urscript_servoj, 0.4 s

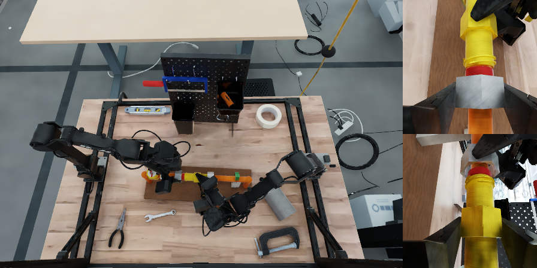R joints 27 125 68 22 78 -49, -50 6 112, 79 60 -12, 15 -1 99, 37. L joints -3 86 52 -20 6 -4, -42 85 114, -14 -57 -81, -99 7 12, 42. Camera -314 -31 1029, 45 2 -89, 0 -100 -3
servoj([0.4720, 2.1857, 1.1818, 0.3886, 1.3618, -0.8583]) # right
rq_move(137) # right
servoj([-0.0475, 1.4929, 0.9029, -0.3452, 0.1069, -0.0682]) # left
rq_move(120) # left

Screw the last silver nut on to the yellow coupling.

rq_move(193) # right
servoj([0.1126, 1.5509, 0.9027, -0.3028, 0.4737, -0.1228]) # left
rq_move(163) # left
